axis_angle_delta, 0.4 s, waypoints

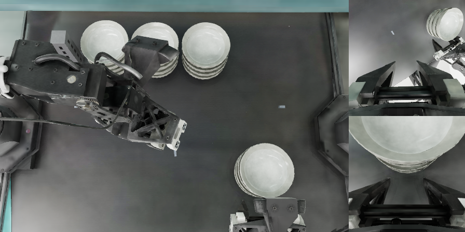R -170 -194 34, 61 0 -79, 0 -100 0, 63. L -49 35 250, -8 -33 -94, -35 -87 34, 39. Camera -162 -4 799, 26 1 -96, 1 -100 -1

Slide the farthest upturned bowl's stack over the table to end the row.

right position: 0.1 -0.2 0.3; rotation: -0.30 -0.91 0.28 0.4; gripper: 6.5
left position: 0.7 4.7 1.4; rotation: -0.33 -0.94 0.09 1.0; gripper: 6.5
